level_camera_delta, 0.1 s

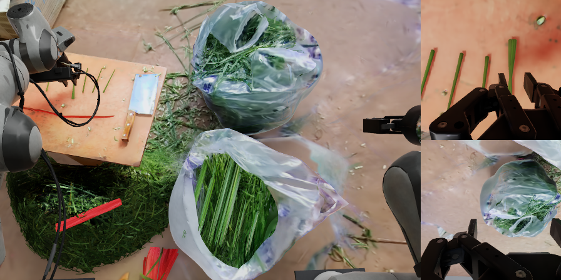R 374 669 326, -4 88 47, -100 -1 -6, 88. L -498 1034 664, 0 100 -1, -99 0 -11, 27. Camera 1460, 0 92 39, 100 1 0

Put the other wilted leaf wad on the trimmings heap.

L501501501500500500501
